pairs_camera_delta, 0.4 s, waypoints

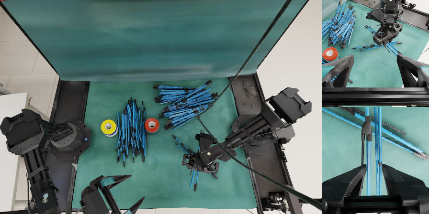R 169 278 877, 2 43 90, 97 22 -13, 21. L -79 244 565, 74 -27 62, 58 73 -37, 70. Camera 980, 0 -43 -90

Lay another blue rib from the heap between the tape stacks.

R: position x=-4 y=+0 z=-7 rotation rx=-0.4 ry=-0.9 rz=+0.0 grip=-21 | L: position x=+1 y=+1 z=+0 rotation rx=+0.0 ry=-0.1 rz=+0.0 grip=+1
